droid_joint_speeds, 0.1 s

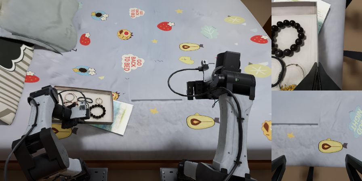R joints -12 76 98 -83 -6 -12, 276 -270 314, 47 0 -88, 3 -100 1, 98. L joints 24 85 63 -78 27 109, 224 244 134, 5 -46 -89, -99 -11 0, 2. Camera -83 -9 869, 55 0 -84, 0 -100 0

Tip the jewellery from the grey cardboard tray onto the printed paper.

[0.00, 0.00, 0.00, 0.00, 0.00, 0.00, 0.00, 0.02, 0.03, 0.02, -0.03, 0.01, 0.03, 1.00]
